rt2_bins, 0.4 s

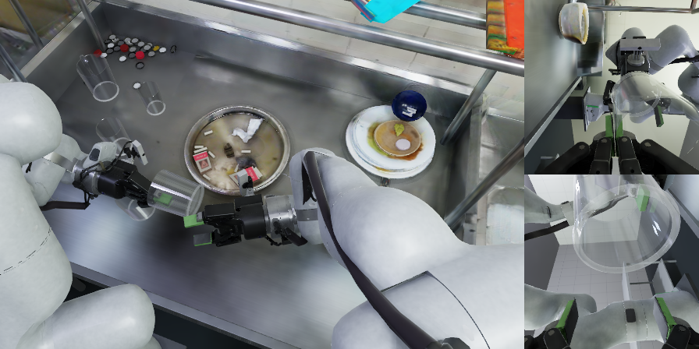R 264 247 238, -47 88 -5, 1 -5 -100, 88. L 337 349 191, -1 -100 -2, 6 -2 100, 4. Camera 1 -10 974, 51 18 -84, 33 -94 0

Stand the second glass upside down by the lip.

0 128 131 127 130 129 128 0 127 129 128 125 127 128 255
